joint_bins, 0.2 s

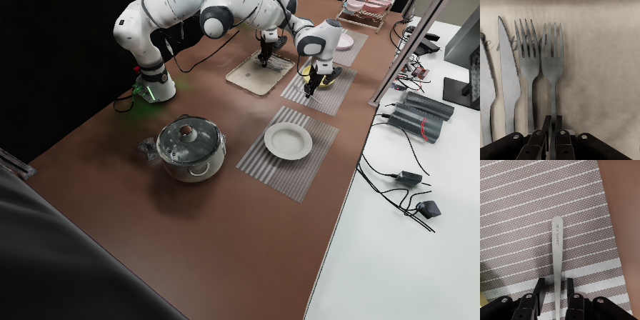R joints 27 67 6 -52 -6 119 47, 678 -123 15, 0 1 -100, -26 -96 -1, 28. L joints -42 40 -17 -103 17 141 -63, 352 -17 18, 0 0 -100, -10 -99 0, 9. Camera 825 -1094 762, -28 47 -84, 86 52 0

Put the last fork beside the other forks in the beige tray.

128 128 128 128 128 128 128 82 128 128 128 128 128 128 127 0
